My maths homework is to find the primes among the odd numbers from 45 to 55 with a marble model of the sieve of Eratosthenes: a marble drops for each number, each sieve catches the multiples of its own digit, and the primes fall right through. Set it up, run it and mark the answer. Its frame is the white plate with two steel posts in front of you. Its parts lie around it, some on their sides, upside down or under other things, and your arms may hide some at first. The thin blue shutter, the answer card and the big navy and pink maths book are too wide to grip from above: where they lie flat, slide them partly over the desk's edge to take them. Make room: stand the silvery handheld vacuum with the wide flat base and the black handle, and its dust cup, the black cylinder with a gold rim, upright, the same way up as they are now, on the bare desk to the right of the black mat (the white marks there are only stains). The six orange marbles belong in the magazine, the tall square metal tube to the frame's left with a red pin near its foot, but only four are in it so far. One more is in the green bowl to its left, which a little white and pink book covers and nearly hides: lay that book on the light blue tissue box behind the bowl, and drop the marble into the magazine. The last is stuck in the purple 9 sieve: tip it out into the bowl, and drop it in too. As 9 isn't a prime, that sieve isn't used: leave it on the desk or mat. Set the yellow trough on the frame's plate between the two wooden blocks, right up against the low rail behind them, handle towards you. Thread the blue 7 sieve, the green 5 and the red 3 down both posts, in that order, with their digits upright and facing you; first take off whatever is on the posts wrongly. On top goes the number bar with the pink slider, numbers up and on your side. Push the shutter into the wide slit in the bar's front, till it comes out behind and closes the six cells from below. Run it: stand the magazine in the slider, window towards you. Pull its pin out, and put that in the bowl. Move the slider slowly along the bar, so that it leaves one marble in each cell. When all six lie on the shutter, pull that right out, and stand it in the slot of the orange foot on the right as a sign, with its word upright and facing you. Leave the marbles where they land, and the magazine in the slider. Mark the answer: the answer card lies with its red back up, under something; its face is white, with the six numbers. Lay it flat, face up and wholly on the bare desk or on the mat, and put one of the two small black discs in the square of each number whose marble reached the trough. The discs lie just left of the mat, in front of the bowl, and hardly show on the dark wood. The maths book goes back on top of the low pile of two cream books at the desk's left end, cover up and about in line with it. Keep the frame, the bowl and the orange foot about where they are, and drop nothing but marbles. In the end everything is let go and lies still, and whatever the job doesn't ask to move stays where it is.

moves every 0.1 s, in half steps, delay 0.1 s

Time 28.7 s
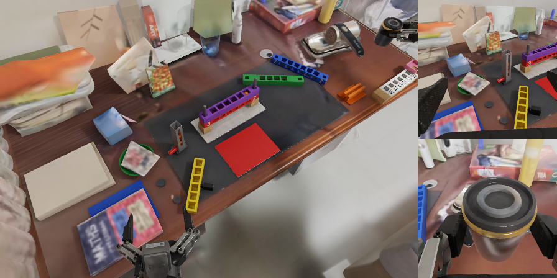C559 R656659460444542571578500562062e701614317 L471636294483528594598500518100e502644137

R537544521
R527546515
R519556512502502501490
R522574511
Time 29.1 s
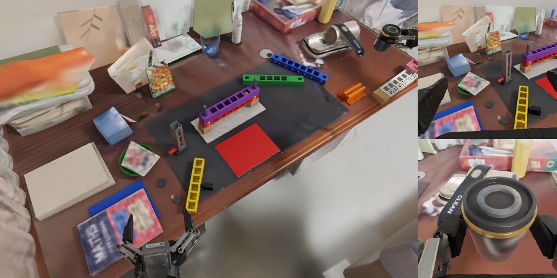C559 R661669464445542572579500561062e696618322 L471636294483528594598500518100e502644137

R519552507499504497490
R512540507
R505536504
R504544501
